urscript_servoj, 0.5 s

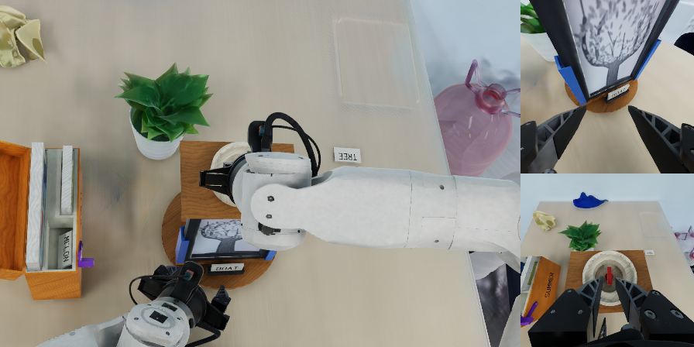R joints 28 -70 -19 -105 167 1 -75, 461 3 282, 55 -4 -83, -6 -100 1, 19. L joints 55 -32 -17 -128 -78 25 41, 368 53 80, 59 -41 -70, -51 -86 8, 69. Camera 11 193 1170, 45 -21 -87, -9 -98 19
servoj([0.4870, -1.2139, -0.3250, -1.8275, 2.9232, 0.0089, -1.3075]) # right
rq_move(194) # right
servoj([0.9631, -0.5553, -0.2923, -2.2290, -1.3700, 0.4345, 0.7223]) # left
rq_move(35) # left

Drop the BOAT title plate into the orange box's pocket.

rq_move(190) # right
servoj([1.0154, -0.7841, -0.2968, -2.2086, -1.4291, 0.3787, 1.1135]) # left
rq_move(34) # left
